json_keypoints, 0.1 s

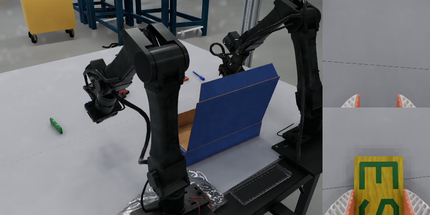R 448 -334 41, 47 -5 -88, -10 -99 0, 40. L 409 294 87, 59 -2 -81, 8 -99 9, 31. Camera -404 589 625, 71 -48 -51, -56 -83 0
{"right": {"points": [392.0, -328.2, 146.5, 451.3, -304.6, 40.7, 445.3, -364.0, 40.8]}, "left": {"points": [337.7, 296.7, 183.4, 410.7, 268.9, 88.9, 406.7, 319.3, 84.6]}}

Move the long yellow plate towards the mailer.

{"right": {"points": [393.1, -305.9, 175.5, 456.1, -285.9, 72.4, 453.2, -334.7, 72.7]}, "left": {"points": [346.6, 314.5, 169.2, 420.8, 286.2, 75.7, 417.9, 337.5, 71.9]}}
